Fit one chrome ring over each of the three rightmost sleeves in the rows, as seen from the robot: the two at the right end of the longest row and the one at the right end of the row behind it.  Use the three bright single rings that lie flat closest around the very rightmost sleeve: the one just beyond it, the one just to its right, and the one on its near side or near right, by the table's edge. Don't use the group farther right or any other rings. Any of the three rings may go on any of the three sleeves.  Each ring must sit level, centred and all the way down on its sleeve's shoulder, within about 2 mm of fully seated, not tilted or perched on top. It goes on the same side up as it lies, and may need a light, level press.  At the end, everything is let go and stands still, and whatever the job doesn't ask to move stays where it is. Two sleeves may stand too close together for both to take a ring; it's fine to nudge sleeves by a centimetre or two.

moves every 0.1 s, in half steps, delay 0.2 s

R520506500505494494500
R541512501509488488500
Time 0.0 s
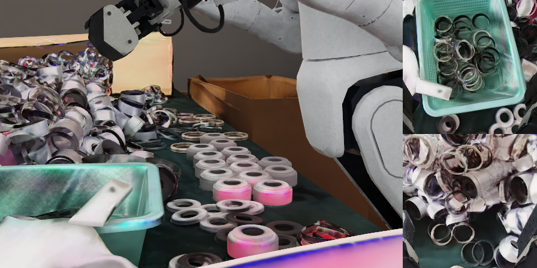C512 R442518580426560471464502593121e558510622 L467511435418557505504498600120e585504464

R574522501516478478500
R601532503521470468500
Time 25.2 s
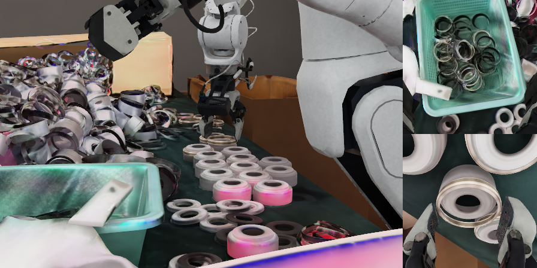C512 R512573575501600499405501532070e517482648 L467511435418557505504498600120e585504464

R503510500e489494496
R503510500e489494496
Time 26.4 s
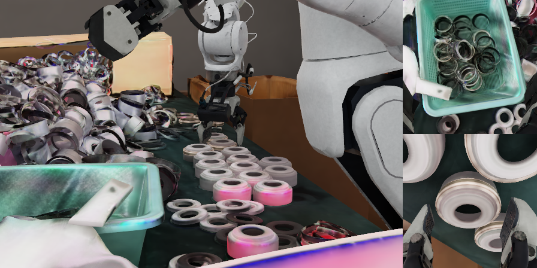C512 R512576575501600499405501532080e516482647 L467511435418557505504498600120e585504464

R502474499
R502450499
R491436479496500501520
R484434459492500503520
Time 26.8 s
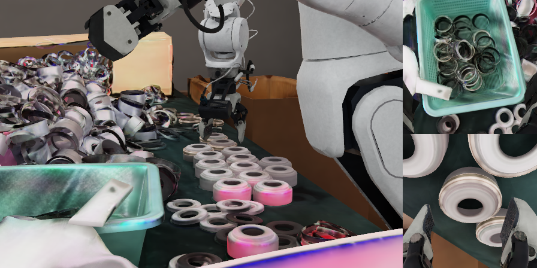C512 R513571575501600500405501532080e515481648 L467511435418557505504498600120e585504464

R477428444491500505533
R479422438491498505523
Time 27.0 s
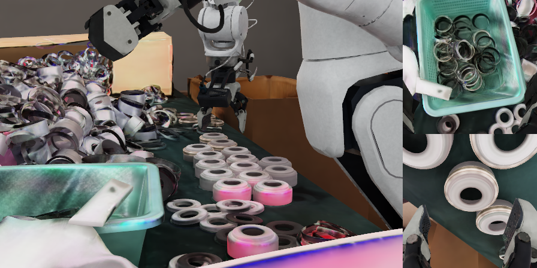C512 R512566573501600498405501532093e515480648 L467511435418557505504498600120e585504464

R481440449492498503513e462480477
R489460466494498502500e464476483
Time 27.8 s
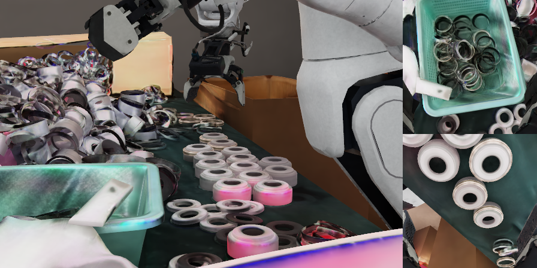C512 R508552561498600493405501531120e507476643 L467511435418557505504498600120e585504464

hold
hold
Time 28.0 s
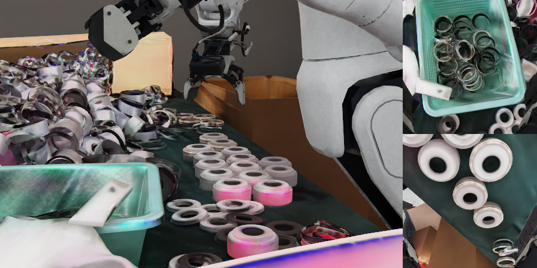C512 R508552561498600493405501531120e507476643 L467511435418557505504498600120e585504464

hold
hold
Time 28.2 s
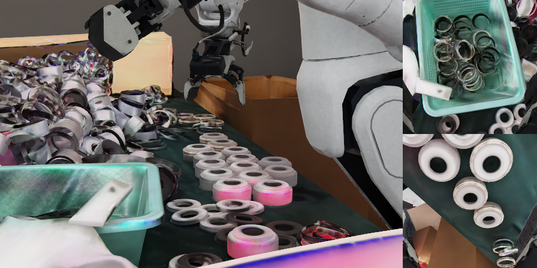C512 R508552561498600493405501531120e507476643 L467511435418557505504498600120e585504464

hold
hold
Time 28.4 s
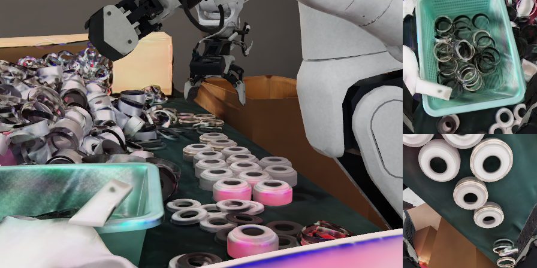C512 R508552561498600493405501531120e507476643 L467511435418557505504498600120e585504464

hold
hold
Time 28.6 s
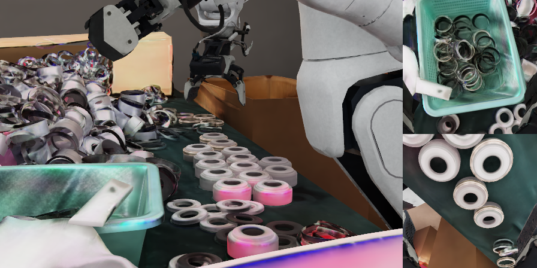C512 R508552561498600493405501531120e507476643 L467511435418557505504498600120e585504464

hold
hold
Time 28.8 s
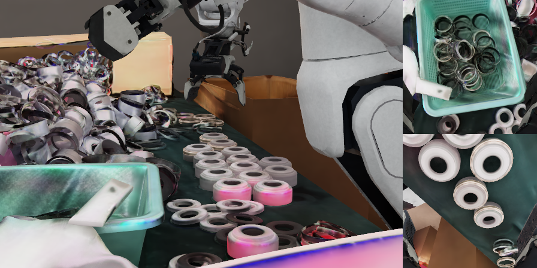C512 R508552561498600493405501531120e507476643 L467511435418557505504498600120e585504464

done
